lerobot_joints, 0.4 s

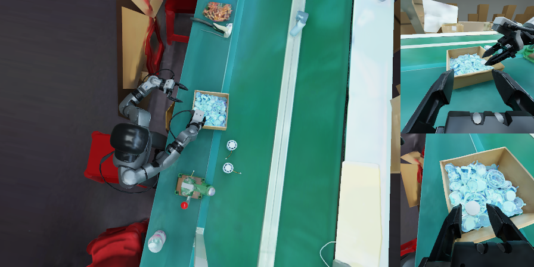R joints -80 27 37 52 17 42 22, 248 260 82, 12 75 -65, 99 -16 -1, 44. L joints 33 20 63 -15 -37 11 -63, 141 341 132, 97 -16 -18, -17 -99 1, 67. Camera 322 -117 1432, -4 20 -98, 98 20 0
{"right_j1.pos": -79.6, "right_j2.pos": 26.8, "right_j3.pos": 36.6, "right_j4.pos": 51.9, "right_j5.pos": 17.0, "right_j6.pos": 42.0, "right_j7.pos": 22.1, "right_grip.pos": 55, "left_j1.pos": 32.8, "left_j2.pos": 19.8, "left_j3.pos": 62.6, "left_j4.pos": -14.8, "left_j5.pos": -37.0, "left_j6.pos": 10.6, "left_j7.pos": -62.8, "left_grip.pos": 85}

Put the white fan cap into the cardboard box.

{"right_j1.pos": -69.0, "right_j2.pos": 17.8, "right_j3.pos": 36.4, "right_j4.pos": 16.1, "right_j5.pos": 19.7, "right_j6.pos": 67.4, "right_j7.pos": 15.2, "right_grip.pos": 68, "left_j1.pos": 32.8, "left_j2.pos": 19.8, "left_j3.pos": 62.6, "left_j4.pos": -14.8, "left_j5.pos": -37.0, "left_j6.pos": 10.6, "left_j7.pos": -62.8, "left_grip.pos": 85}
